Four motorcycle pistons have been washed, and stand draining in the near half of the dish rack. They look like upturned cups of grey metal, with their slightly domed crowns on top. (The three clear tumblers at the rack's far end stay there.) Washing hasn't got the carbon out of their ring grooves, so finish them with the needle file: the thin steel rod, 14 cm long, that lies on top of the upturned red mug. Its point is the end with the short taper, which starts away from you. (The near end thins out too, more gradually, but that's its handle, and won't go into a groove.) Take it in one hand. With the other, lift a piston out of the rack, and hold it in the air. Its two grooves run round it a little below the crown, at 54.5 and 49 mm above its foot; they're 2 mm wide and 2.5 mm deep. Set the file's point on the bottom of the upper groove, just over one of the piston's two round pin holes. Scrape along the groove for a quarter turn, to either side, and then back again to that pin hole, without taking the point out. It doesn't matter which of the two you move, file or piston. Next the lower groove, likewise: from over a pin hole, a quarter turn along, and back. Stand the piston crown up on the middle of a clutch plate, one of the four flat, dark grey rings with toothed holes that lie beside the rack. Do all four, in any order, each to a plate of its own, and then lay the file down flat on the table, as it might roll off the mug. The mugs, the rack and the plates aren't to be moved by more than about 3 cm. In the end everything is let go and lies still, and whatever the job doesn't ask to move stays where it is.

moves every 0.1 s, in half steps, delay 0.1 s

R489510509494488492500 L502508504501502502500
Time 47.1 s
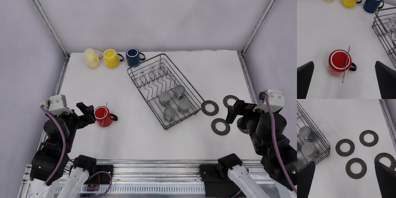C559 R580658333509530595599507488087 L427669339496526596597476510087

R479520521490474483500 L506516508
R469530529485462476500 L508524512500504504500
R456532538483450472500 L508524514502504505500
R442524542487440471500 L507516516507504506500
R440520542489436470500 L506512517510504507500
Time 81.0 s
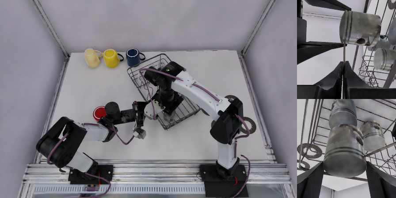C559 R518696359500600500421500562059 L500693357598502520502599485001

hold
hold
hold
hold
hold
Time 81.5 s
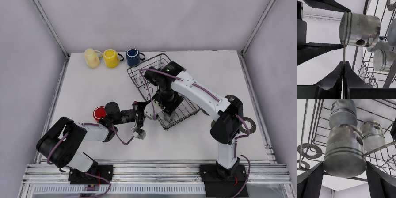C559 R518696359500600500421500562059 L501693356598502519501599485001

R503498507500488500490 L496500506500496500499
R507498516500478500490 L493500510
R513498523499476498490 L489500514500494500500
R515498524500480500490 L486500517500492500500
R516498521500488500490 L488500517500492500500
R513498518500492500490 L491500513500494500500
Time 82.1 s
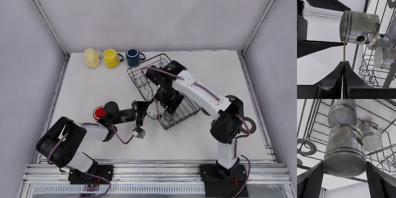C559 R519696361500600500416500553059 L499693357598502521502599485002

R511498515 L490500511
R509498511 L492502510
R507498510 L493502508
R506498504500510500490 L498506501486498498500
R506498499500522500490 L501510497473498494500
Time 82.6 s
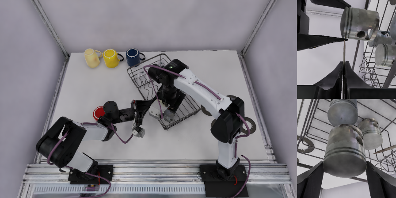C559 R520696362500600500414500551059 L499692359598501522502599485002

R505498496500522500490 L503510497473500494500
R499498494500520500490 L505508496481500497500
R498498496500514500490 L505506496488500499500
R499498498500510500490 L505506496493500499500
R500498500500506500490 L503506497
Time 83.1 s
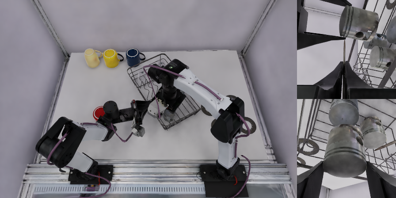C559 R521696362500600500418500558059 L499693358598501522504597476002

L502506499
L502506499
L502506499
L502506499
L500504500
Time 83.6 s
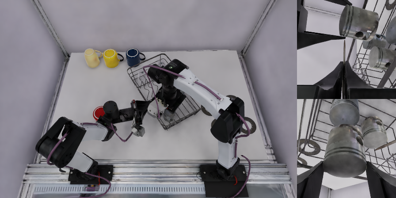C559 R521696362501600500419500559059 L499693358598501522505597474002

L500504500
R496498502 L500504500
R497498503 L498504501
R497498503 L498504501
R497498503 L498504501
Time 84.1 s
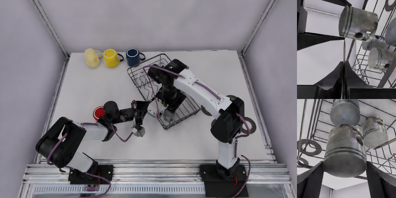C559 R521696362501600500420500560059 L499693358598501521504596474002

L498504501
L500504500
L500504500
R500504500 L500504500
R500504500 L500504500
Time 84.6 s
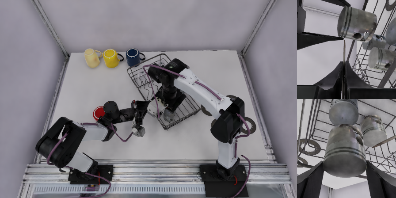C559 R521695362500600501420500560059 L499693358598501522505596474002

R500504500 L499506498
R500504500 L499506498
R500504500 L499504498
L499504498
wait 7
R495504494 L501500497503502501499
R489504490500502500490 L505498496507502501500
R487504486 L506498493507504501500
R487504486498506501490 L509498491505504502499
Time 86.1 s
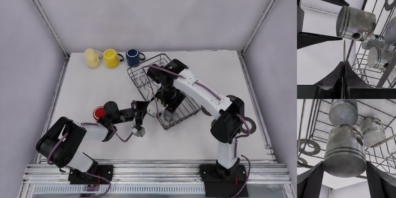C559 R520695361500600501419500559059 L499694358598501522504596474002

R491504489498508501490 L507498492
R494504492498508501490 L507498492
R494502492500506500490 L505498496
R495502494 L503500497
R495502494 L501500497500502500499
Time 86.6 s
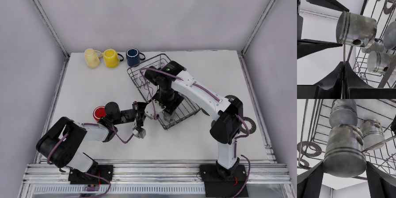C559 R519696360501600501421500561059 L500694356598501520504597475002

R495502494
R496502495 L501500497496502500499
R498502496 L502502499491500500499
R498502496 L502504499488500497499
R498502496 L502504499483500497500
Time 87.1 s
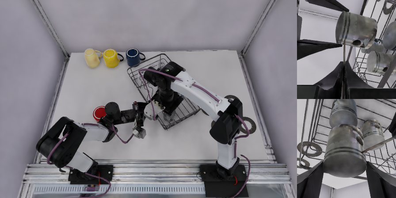C559 R518695359501600501421500561059 L501694356598502520504597474002

R497502497 L501504497483500497499
R497502497 L501506497483502497499
R497502497 L501506497487502499499
R497502497 L501504497489502500499
R497500497 L502502499501500502499
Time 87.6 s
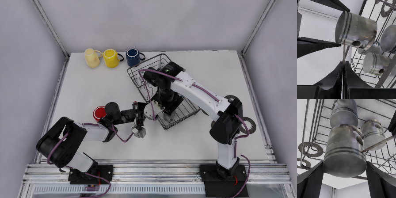C559 R518696359501600501422500562059 L501694356598501520505595468002

L502500499510500502499
L500498500510500502499
L502498499508502503499
L502498499505502502499
hold
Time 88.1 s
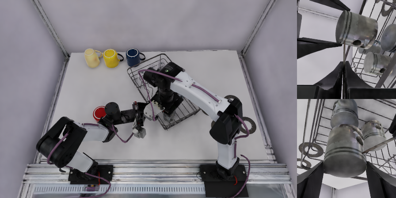C559 R518696358502600501421501562059 L501694356598501520505595470002

hold
R499498498499508503490 L502500499
R501500497499514503490 L504500498498502501499
R504500494499526503490 L505500496
R507498492501538502490 L507500492
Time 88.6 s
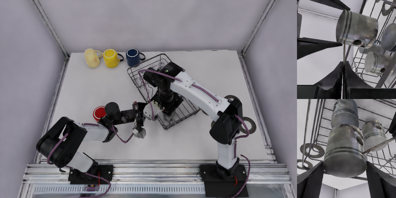C559 R518696358501600500423501564059 L501694356598502520504596471002

R510498489500548500490 L510500489497504499499
R512498488500556500490 L512498488497506499499
R514498487500560500490 L513498485497506499499
R512498488500564500490 L512498483497508499499
R512498488501566502490 L512498483497508499499
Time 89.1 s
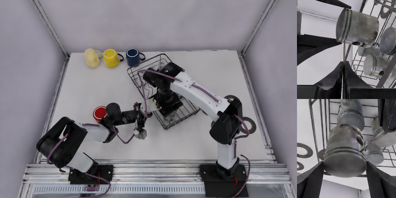C559 R520696356501600500444501583059 L502694355598502518504596471002

R512498488501566502490 L512498483497508499499
R510498489503566501490 L512498483497508499499
R513498490500566500490 L512498483498508501499
R511498491502566499490 L512498483498508501499
R512498492502566499490 L512498483497508499499
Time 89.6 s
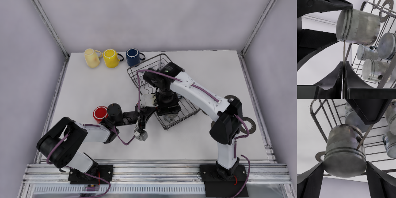C559 R521696352501600499477501597059 L504694353599502516503596471002

R510498493502568499490 L512498483497508499499
R512498497503568501490 L512498483497508499499
R513498499503568501490 L512498483497508499499
R512498501503568501490 L512498483497508499499
R512498503503568501490 L510498484497508499499
